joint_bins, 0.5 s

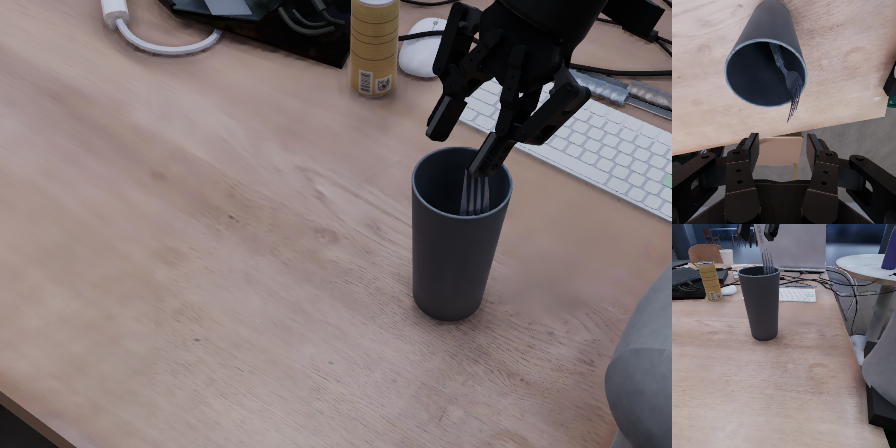R joints 9 -39 -45 -162 6 118 21, 282 -60 233, 4 57 -82, -100 10 2, 44. Camera -107 412 802, 51 -44 -74, -66 -76 0

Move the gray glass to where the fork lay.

152 140 134 139 111 125 93 132
